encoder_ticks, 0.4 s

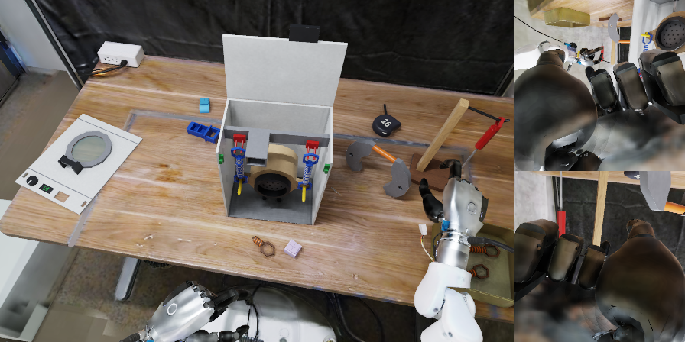R joints -84 -42 -4 -119 -35 -26 -40, 531 -351 187, 88 22 -42, -46 62 -64, 37, tips 2 -133 245, 3 -180 244, 13 -140 144, 30 -147 140, 45 -146 123. L joints 119 48 6 -128 61 -23 44, 178 29 172, 25 -85 -46, 87 -2 50, 36, tips -42 136 239, -41 180 239, -17 145 148, 0 152 138, 18 158 127. Camera 38 -11 887, 54 7 -84, 14 -99 0
1094,1575,2004,700,1652,1748,1598,37,2,-133,245,3,-180,244,13,-140,144,30,-147,140,45,-146,123,3402,2589,2119,589,2743,1790,2547,36,-42,136,239,-41,180,239,-17,145,148,0,152,138,18,158,127

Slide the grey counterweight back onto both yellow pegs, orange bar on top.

1299,1629,1739,877,1391,1616,1551,40,2,-134,244,3,-180,244,13,-140,144,30,-147,140,45,-146,123,3402,2589,2119,589,2743,1790,2547,38,-42,136,239,-41,180,239,-17,145,148,0,152,138,18,158,127
